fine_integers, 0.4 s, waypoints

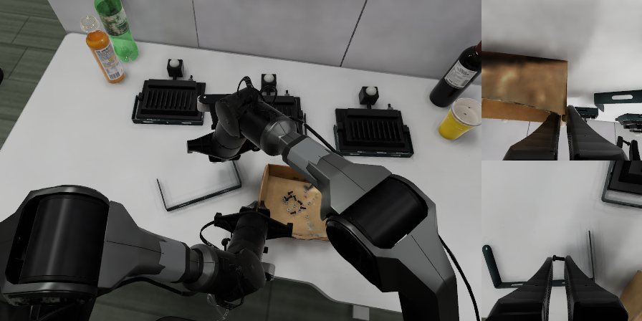R 330 82 75, 10 25 -96, 34 -92 -20, 11. L 240 -20 51, 73 -4 -68, -2 100 -8, 6. Camera 13 -28 705, 45 9 -89, 19 -98 0
33044,8162,7546,-28594,-4894,-2045,1144,24031,-1957,5061,-580,23181,-848,613

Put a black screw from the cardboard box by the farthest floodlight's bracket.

37777,18629,4234,-26532,-9529,-6008,666,24027,-1951,5064,-574,23173,-846,328
